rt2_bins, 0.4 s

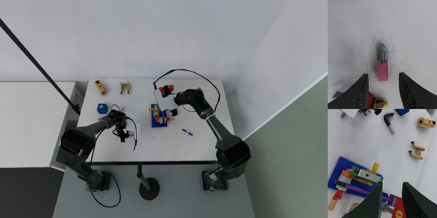R 324 -33 265, 30 59 -75, 74 36 57, 26. L 251 176 34, 1 0 -100, -100 0 -1, 38. Camera -120 -36 980, 50 -1 -87, 0 -100 1

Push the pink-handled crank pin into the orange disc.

0 128 128 128 128 128 128 184 128 128 119 128 128 128 151
